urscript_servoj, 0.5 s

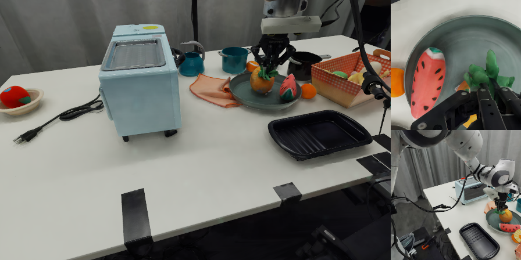R joints -5 29 -3 -107 1 137 20, 631 -87 107, -1 -1 -100, 47 88 -1, 8. Camera 144 380 401, 71 -30 -64, -41 -91 -3
servoj([-0.0887, 0.5003, -0.0479, -1.8759, 0.0259, 2.3908, 0.3514])
rq_move(231)

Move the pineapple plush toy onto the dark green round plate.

servoj([-0.1040, 0.5021, -0.0345, -1.8822, 0.0276, 2.4073, 0.3494])
rq_move(255)
